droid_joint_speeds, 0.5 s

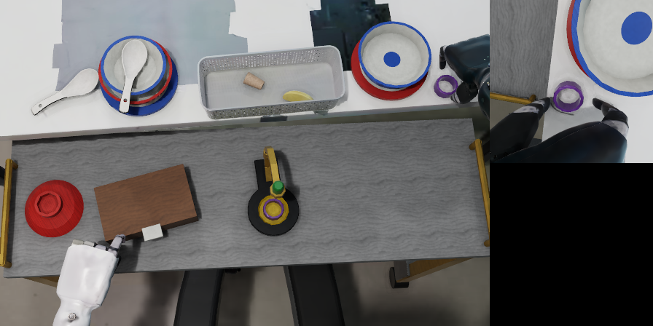R joints -63 -40 65 60 -20 -10 18, 596 -354 20, 0 0 -100, 98 21 -1, 53, tips -3 82 170, -4 155 178, -13 98 123, -34 102 116, -48 104 110. L joints -2 46 -51 -3 54 26 39, 325 235 -47, 46 -15 -87, 79 -37 48, 51, tips 2 113 135, 1 188 137, 10 127 91, 27 127 89, 49 130 87. Camera 172 20 1004, 28 -1 -96, -4 -100 0

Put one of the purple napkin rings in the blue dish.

[0.00, 0.00, 0.00, 0.01, 0.00, -0.01, 0.00, 0.39, 0.000, 0.000, 0.000, 0.000, 0.000, 0.000, 0.000, 0.000, 0.000, 0.000, 0.000, 0.000, 0.000, 0.000, 0.000, 0.14, -0.67, 0.33, 0.23, 0.45, 0.09, 0.06, 0.37, 0.000, 0.000, 0.000, 0.000, 0.000, 0.000, 0.000, 0.000, 0.000, 0.000, 0.000, 0.000, 0.000, 0.000, 0.000]
